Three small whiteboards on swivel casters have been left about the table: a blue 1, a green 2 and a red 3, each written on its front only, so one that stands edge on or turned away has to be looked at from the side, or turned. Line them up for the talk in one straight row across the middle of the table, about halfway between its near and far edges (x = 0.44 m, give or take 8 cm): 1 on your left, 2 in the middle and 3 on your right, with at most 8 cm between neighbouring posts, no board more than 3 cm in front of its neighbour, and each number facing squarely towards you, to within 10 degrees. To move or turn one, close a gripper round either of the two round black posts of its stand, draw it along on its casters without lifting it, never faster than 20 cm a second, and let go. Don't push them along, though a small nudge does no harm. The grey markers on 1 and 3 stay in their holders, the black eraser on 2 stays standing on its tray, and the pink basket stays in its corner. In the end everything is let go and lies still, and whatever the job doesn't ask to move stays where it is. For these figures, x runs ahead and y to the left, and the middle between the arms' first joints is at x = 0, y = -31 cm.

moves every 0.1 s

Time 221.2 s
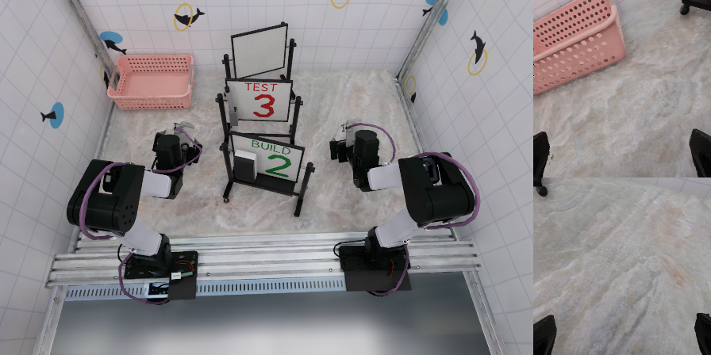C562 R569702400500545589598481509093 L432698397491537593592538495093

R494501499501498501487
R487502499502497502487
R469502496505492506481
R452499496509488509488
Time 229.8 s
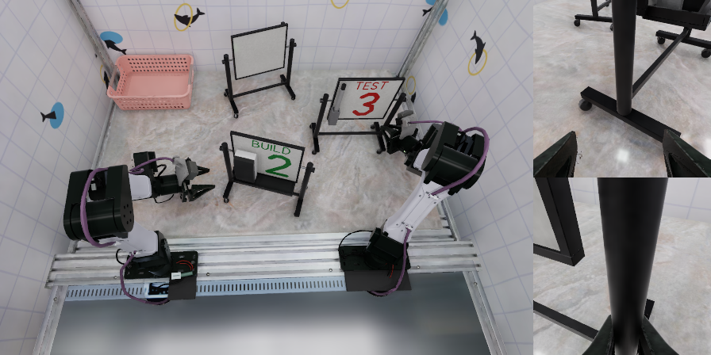C562 R601702411458528587590500543016 L461701359591527532533500406056

R496500499500498502490 L501496498499502497500
R496500499 L501498498
R497499499
R498500499
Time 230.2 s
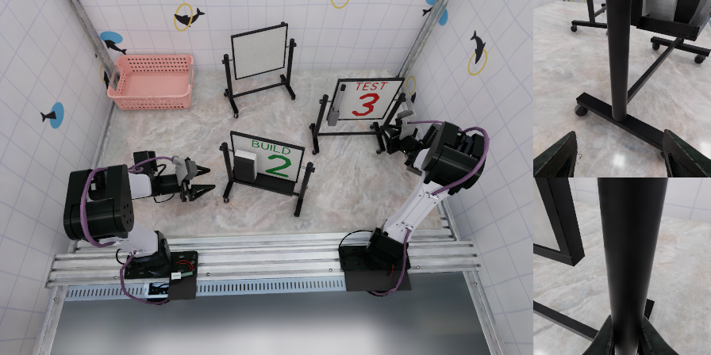C562 R601701411457527586590500544016 L462700358592525530531498405056

R498500499
R498500499
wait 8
R500500500500500502525
R500500500500500502525
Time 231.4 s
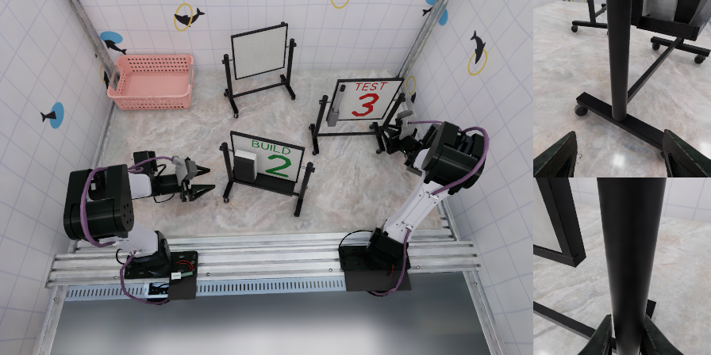C562 R600701411456527586589501545020 L462700358592525530531498405056

R500500500500500500520
R504503501500502496500
R505504501500503495500
R505504501500503495500
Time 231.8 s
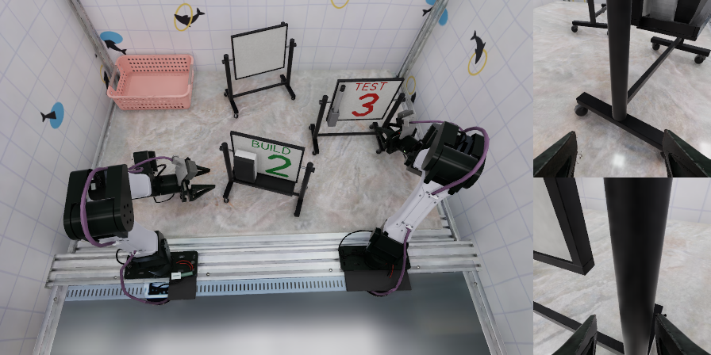C562 R599700410453525585588505547039 L462700358592525530531498405056

R507497496499503496527 L504501501
R507489491499504496527 L509502502
R504488476496510495513 L520505504
R500487463494516494500 L529509505
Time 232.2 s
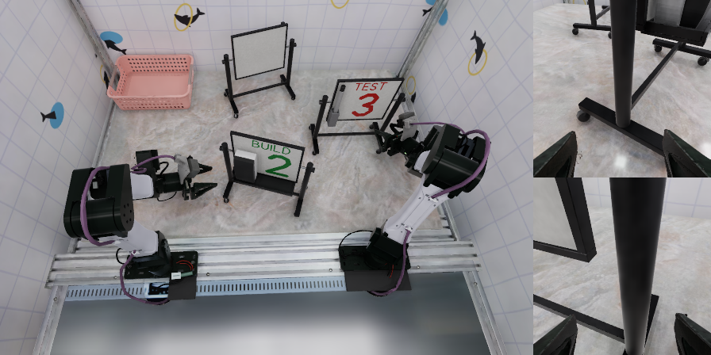C562 R600700408457527586590505544066 L463700360592525530531499405056

R496487462497514494495 L533507506
R497491469499510495495 L532500513500496501500
R491503480501500499495 L525494515502495500491
R483510486504492501500 L520493512502495500491
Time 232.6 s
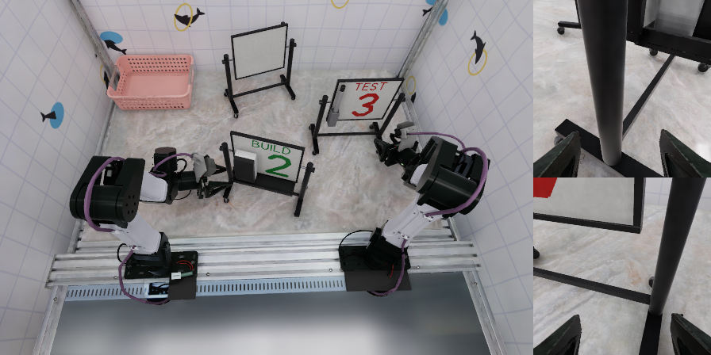C562 R597699396465531588593503536060 L475702361593526526528497404050

R483507496505490500500 L510495509501495500495
R484506503505490500500 L506496506501496500500
R489498505505492499500 L503498504501496500500
R493494504505494498500 L503498502501497500500
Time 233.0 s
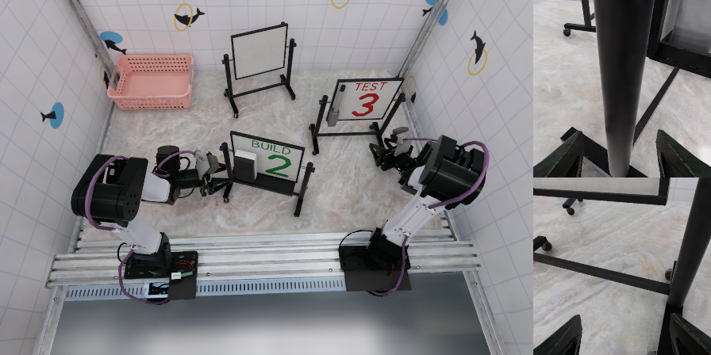C562 R594703395459529587591505541059 L476702363592526529531497405048

R495492504505495498500 L503499501
R496492504504496497500 L503500499
R496493504504497498500 L502500499
R497493504503497498500 L500501498
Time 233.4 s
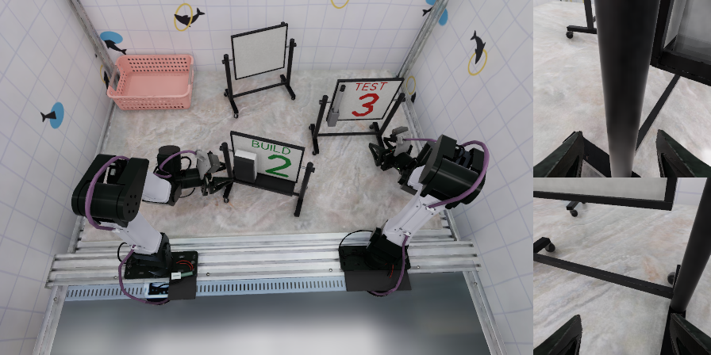C562 R593702396458528586590504543059 L477701363592526530532497405048

R497493503503497498500 L500501498
R499495503502498498500
R500497502
R500498501
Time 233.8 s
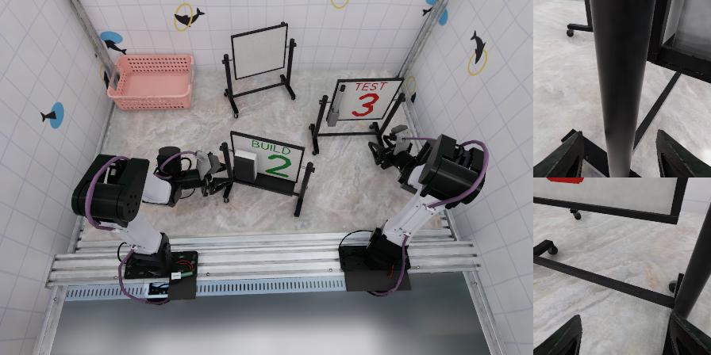C562 R593701396457527586590502545059 L477702363591526531533497406048

hold
hold
hold
L500499500501501500460
